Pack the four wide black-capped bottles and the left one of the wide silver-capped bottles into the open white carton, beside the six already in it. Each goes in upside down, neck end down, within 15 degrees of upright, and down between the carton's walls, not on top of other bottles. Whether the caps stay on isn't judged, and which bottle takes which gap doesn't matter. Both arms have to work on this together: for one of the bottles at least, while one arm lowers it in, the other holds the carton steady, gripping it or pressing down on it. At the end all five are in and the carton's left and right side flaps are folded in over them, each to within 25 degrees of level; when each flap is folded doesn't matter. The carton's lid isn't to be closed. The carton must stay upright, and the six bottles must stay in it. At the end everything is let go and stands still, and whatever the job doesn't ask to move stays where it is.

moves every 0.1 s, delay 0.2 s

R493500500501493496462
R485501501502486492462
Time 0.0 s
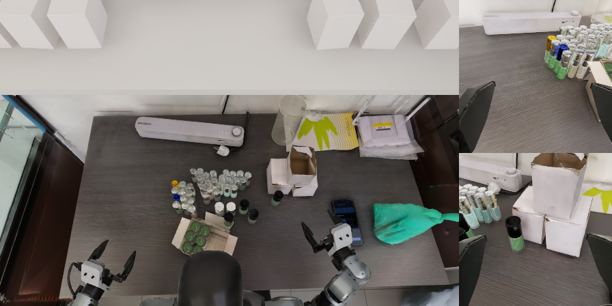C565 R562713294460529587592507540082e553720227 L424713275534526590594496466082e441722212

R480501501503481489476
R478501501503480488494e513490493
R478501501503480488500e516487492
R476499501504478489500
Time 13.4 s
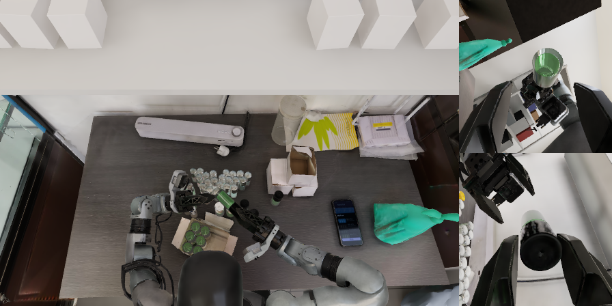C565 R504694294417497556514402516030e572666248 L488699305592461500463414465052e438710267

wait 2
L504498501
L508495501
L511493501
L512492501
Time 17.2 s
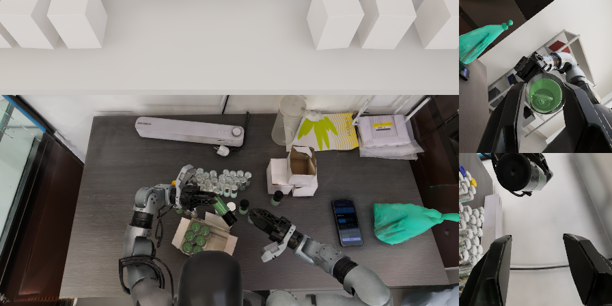C565 R515698295417502556512403521041e573665242 L493695302595473482467422447029e437704270

R496512511482502497500 L495507487519507509490
R493511510481501497500 L496507488519507509490
R492510510481502497500 L496507488519506509490
R492509510482502497500 L495507488519506509490e488488497
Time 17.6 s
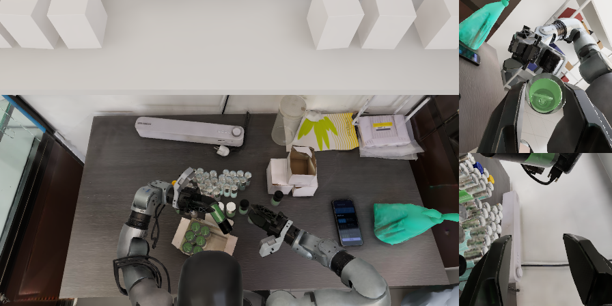C565 R513703298417514555508407536041e572665245 L491697297594488469469432433029e434701270

R492509510482502497500 L495507488519506509490e487487496
R490509509481502497500 L496506488518506508490
R491509509481502496500 L498506487518507507490
R491509509482502496500 L497506488519506508490
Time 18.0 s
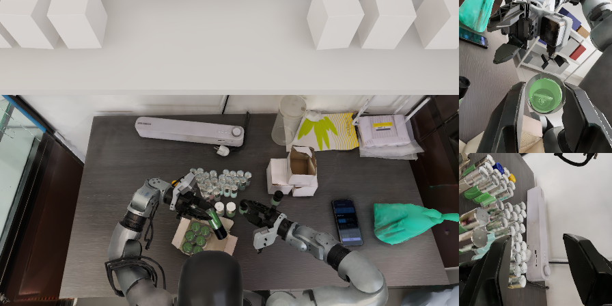C565 R510707300419530550504417556041e571665249 L490699292592506460470446422029e431697269

R491508509482502497500 L497506489520506508490
R491508509482503497500 L497506489520505508490
R491507509482503496500e494503515 L498506490520505508490e490486495
R490507509482502496500e493504516 L498506491520505509490e490484495
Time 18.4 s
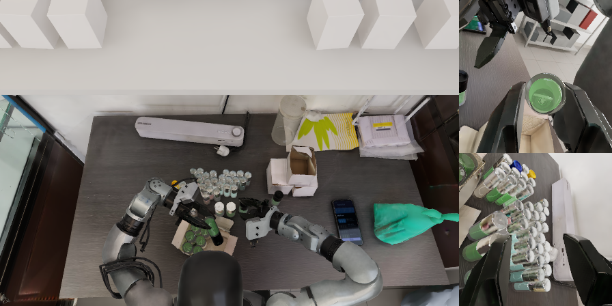C565 R506711302421545542500432573041e569665254 L489700286586523455466461415029e428695268

R489505510483502497500 L499506490518506508490
R488503510483502497500 L500506489518506507490
R490505509483503497500 L499507491519505508490
R490505509483503497500 L499506491520504508490
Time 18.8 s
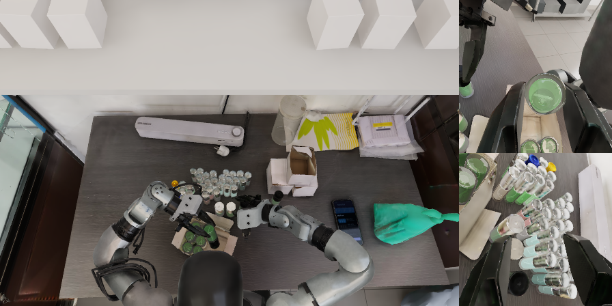C565 R502715303425558530497451587041e566666260 L489702282579542455461477411029e425690266

R490505509483502496500 L500506492520504508490
R490503509484502497500 L500506493520504507490
R494500508490502498500 L500504498514502505490
R494499507491503499500 L500503499508499502490e496492496
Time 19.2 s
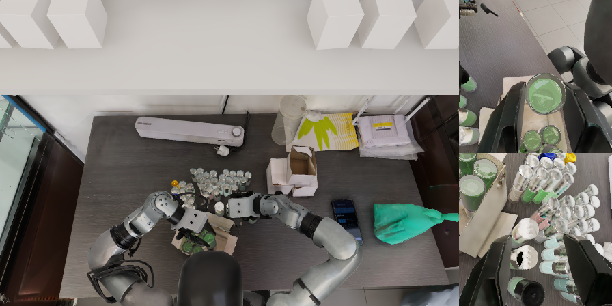C565 R498720304429568516496472596041e561666267 L489704276570558459454493411029e423688265

R492499507490502498500 L501503500503498500490e496493495
R491499507490501499500 L501503497
R493498508491502499500 L502503497
R493497507492502499500 L502503498
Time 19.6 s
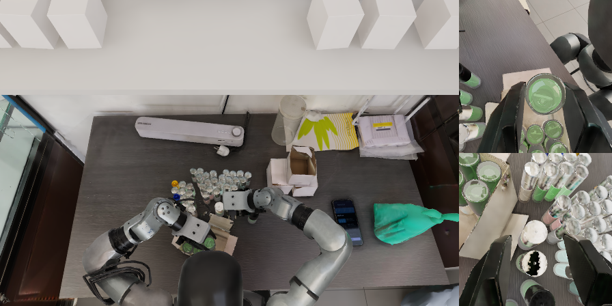C565 R496722305432573507496487599041e556667272 L489705274567564463452499412029e422685264

R493498506492502499500 L501504498
R493497506494502499500 L501503499501497500490
R493496507497501500500 L501503501501497500490
R494496506 L501503502501497500490
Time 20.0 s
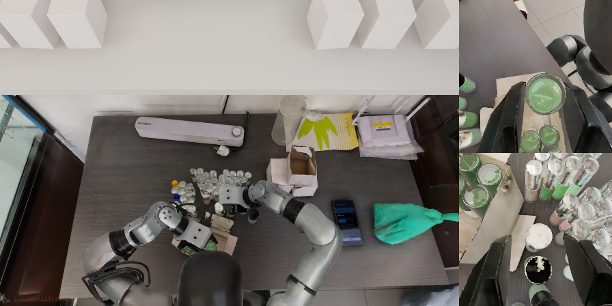C565 R494724306434575499497499600041e552668275 L489707271567564462451499413029e422685263

R494495506 L501503502501497500490
R494496505 L500503502501497500490
R494497505e499505502 L500503502500497499490
R494497505e499505501 L500502503500497499490
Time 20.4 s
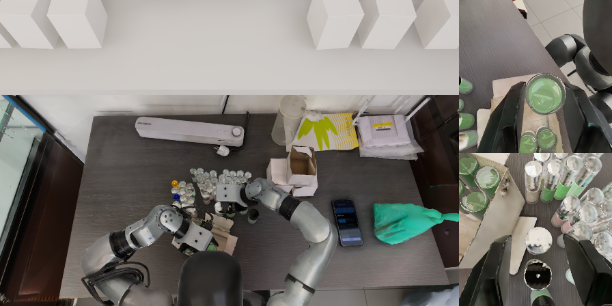C565 R493725306435576496497502600041e550669276 L490708269567564462451499413029e421685263

R494497506 L501502503501497499490
R494496505 L501503504501497500490
R495497505 L500504504
R495498505 L500504504
